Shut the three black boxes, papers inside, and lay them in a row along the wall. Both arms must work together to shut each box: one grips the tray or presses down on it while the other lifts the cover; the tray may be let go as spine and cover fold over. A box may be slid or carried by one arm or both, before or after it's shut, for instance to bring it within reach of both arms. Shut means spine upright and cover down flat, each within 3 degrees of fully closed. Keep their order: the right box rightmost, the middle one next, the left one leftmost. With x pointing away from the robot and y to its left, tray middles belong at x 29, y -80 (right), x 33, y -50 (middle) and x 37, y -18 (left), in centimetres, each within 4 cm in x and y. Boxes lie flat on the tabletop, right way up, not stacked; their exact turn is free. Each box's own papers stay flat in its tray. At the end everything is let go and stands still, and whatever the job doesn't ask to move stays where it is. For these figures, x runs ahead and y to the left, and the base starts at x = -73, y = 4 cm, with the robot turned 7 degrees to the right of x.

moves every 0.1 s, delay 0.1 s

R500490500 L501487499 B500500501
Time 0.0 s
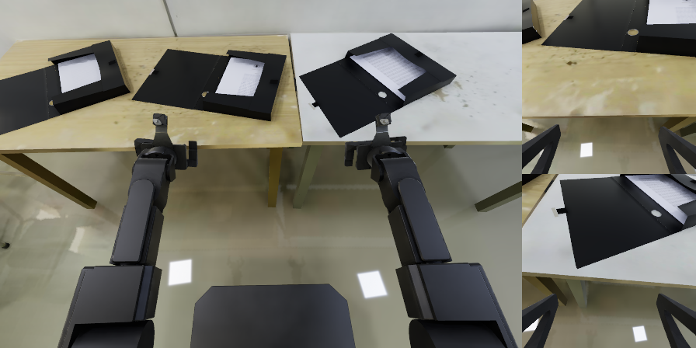C560 R570633351505553585599487502100e579610233 L436632351491553584599513503099e431610233

R500479501 L504473498501500498500
R494471506500495500500 L511466490506501494500
R487470510498491500500 L516471480509500489500
R487475515497488499500 L519485468508500488500
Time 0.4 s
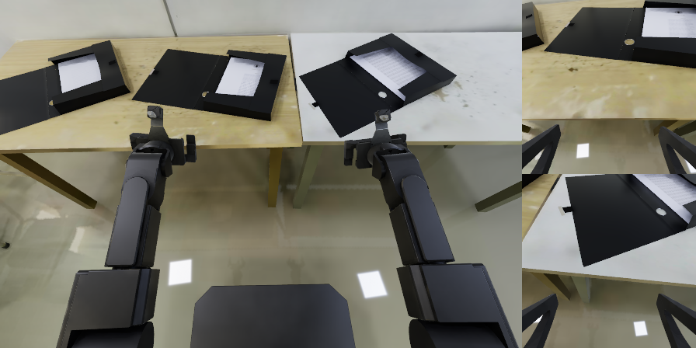C560 R568631350502558581599488506100e580609235 L438624349493552585600509503099e432610231

R486477518497486499500 L524491466507500486500
R485487515496486499500 L523489468508500486500
R485493513495487499500 L521487469509500487500
R486501512492487499500 L520488468508500487500
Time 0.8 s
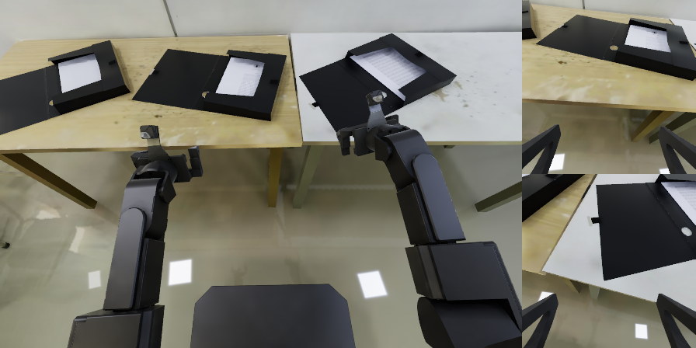C560 R560624355486563577596490525100e584607243 L446621336502543590600491502099e437611216

R487500513492487499500 L521490467507500486500
R488498514493487499500 L520488468507500486500
R488499513493487499500 L520489468507500487500
R496501509495493498500 L512492481505499492500
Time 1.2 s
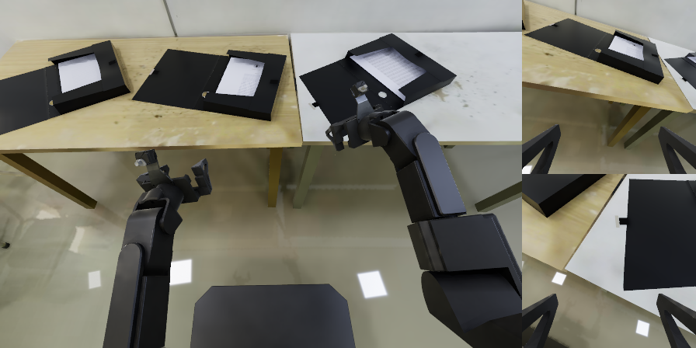C560 R552625358472570565589494545100e587603252 L454618324510533594596473499099e443610202

R497501508496494498500 L511494483504499492500e501494481
R494501506495492499500 L512491483505500491500e498494481
R494501509495492499500 L517492479504502493500
R500497509498496499500 L510497486502501495500
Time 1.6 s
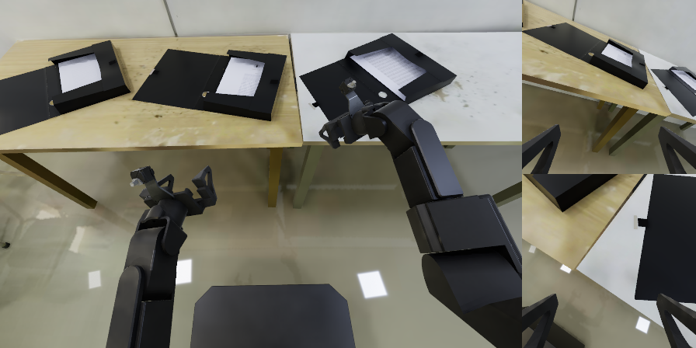C560 R548626360466575557584497555100e588600259 L457616316512526596593463499099e445608194

R501499506498497499500 L510494491503501495500
R499500503497496499500 L511493491504501495500
R499500505497496499500 L511494490503500494500e496496491
R500496507499497500500 L511497490501500494500e495496492
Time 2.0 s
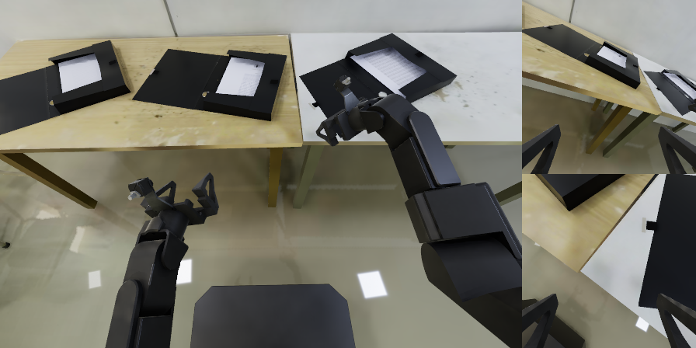C560 R546626362463577552581499559100e588598263 L459615312513522597591459497099e445606189

R501497506499497500500 L512495493502502497500
R501500503498497499500 L507494494503501497500
R501499504498497499500 L507496492502501496500
R500497505499497499500 L508497492501501496500
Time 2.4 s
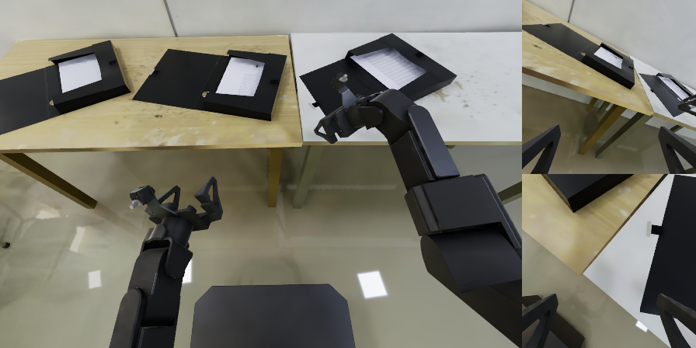C560 R544626363461578549578500562100e588597266 L461615309514520597589455496099e444605186

R502497505 L506496495501501497500
R503498503 L506496498e494499500
R504499502 L505496499e494499501
R504499501 L505497499
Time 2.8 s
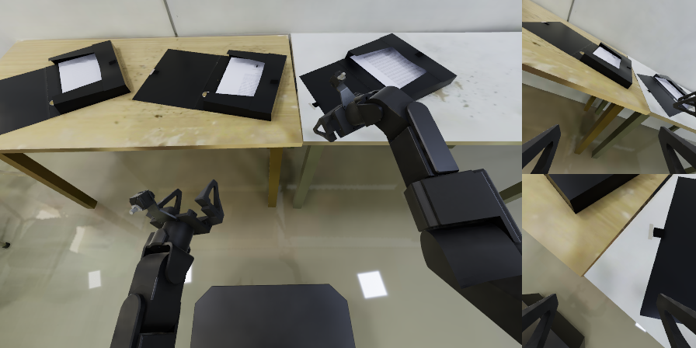C560 R543626363460578548577500564100e588596267 L462614308515519597588453496099e444604185

R504498502 L503497500
R503498502 L503497499
R502498502 L503497499
L502498500
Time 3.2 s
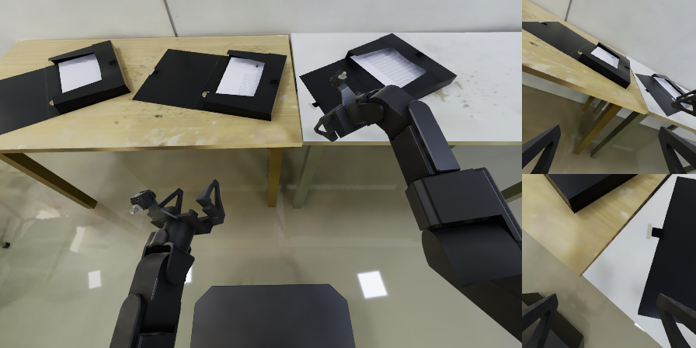C560 R544625364461579548577500564100e588595268 L463614308515518597588452495099e443604185

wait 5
B504497499
B508494498
B512491497
B516489497
B517488496
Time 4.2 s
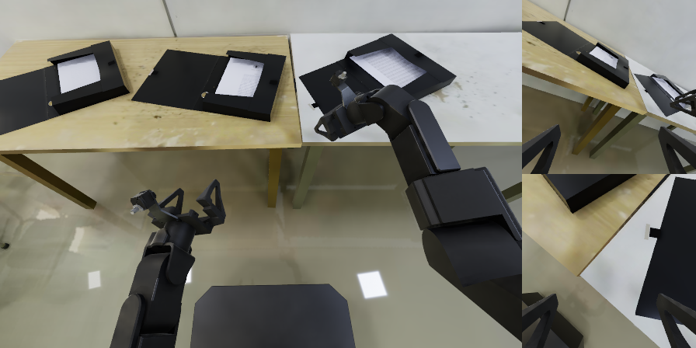C560 R544622368460579547576500565100e589592273 L463610311515518597588452496099e444600188

B518487496
B518487495
B518487495
B518488496
